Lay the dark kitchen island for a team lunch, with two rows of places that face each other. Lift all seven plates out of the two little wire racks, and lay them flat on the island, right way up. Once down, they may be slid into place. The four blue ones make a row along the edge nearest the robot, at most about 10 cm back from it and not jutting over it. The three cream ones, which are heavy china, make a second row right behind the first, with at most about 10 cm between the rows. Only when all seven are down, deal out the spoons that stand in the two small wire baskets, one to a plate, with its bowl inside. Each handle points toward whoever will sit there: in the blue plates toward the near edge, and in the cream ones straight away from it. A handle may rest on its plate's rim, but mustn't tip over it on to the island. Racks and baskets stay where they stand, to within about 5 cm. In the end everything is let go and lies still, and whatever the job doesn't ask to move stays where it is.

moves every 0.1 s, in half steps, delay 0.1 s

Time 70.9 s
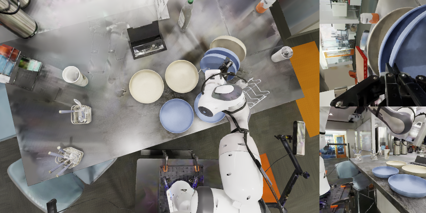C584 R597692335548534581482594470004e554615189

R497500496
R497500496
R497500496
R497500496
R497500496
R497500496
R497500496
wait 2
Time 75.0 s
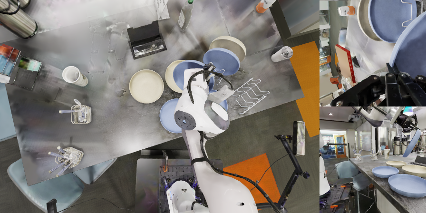C584 R557669313541561568458578454004e547600159

R408592387451512524496
R406596389449510524496
R404600389447508526496
R404604391445508527496
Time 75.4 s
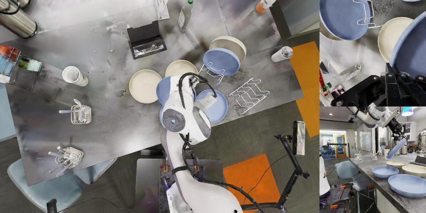C584 R539682298531581551446559439004e546599154

R405606393446506529496
R405610395444506529496
R404616401444504529496
R405622405444502529496
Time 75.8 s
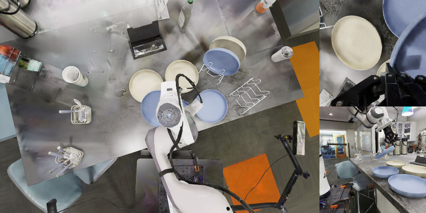C584 R523697284515595529438532428004e544600155

R405628409442502529496
R408630411442500529496
R420630423444500529496
R429626434448498528496
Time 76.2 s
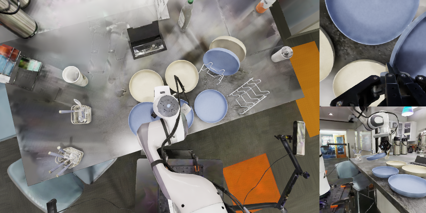C584 R508714271497600505436502423004e541601162

R455612456458500518496
R474600476471500508496
R488582490480500503496
R493570497486502500496
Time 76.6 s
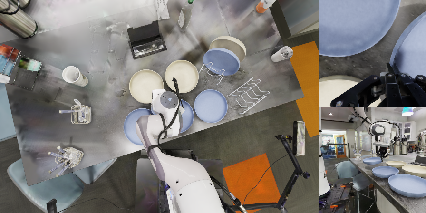C584 R502730264486599489438483424004e538605171

R494558501490502500496
R494552501492502499496
R494542501492502499496
R496536499492504499496
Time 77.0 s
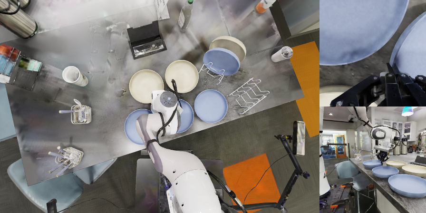C584 R502738264486598488438482424004e537607176

R496526499491504497496
R496518499491502497496
R495514497492502499496
R496512499492502499496
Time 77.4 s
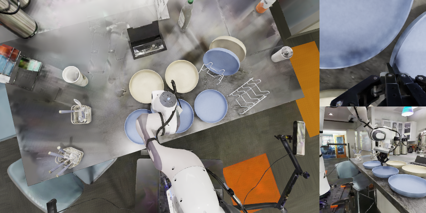C584 R501740264486598488438482424004e536608177

R498512498492502499496
R498512498491504497496
R497512496491504497496
R497508496492504499496
R497504494494502499496
R499498496
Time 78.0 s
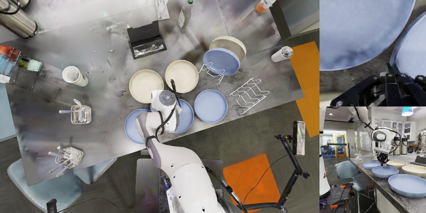C584 R501742264486598486438480424004e536609179

R499496496
R501494496
R502496498
R502498498
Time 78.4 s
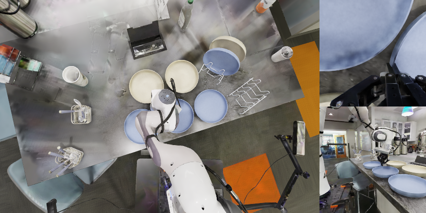C584 R501742264486598484437479425004e536609180

R502498498
R502498498
R502498498
R502498498
R502498498500500500524
R502496498500500500524
R504488497500500500522
